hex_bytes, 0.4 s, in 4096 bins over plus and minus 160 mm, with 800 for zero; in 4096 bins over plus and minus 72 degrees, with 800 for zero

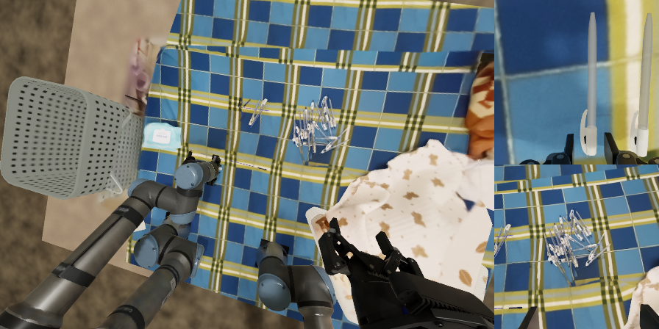R 177 343 -140, 13 86 49, 97 0 -26, 88. L -233 760 -59, 0 100 0, 22 0 98, 31. Camera 781, -12 99 -5, 99 12 0

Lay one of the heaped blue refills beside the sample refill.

8008008008008008000006C9A546C07FD7F27EFD48
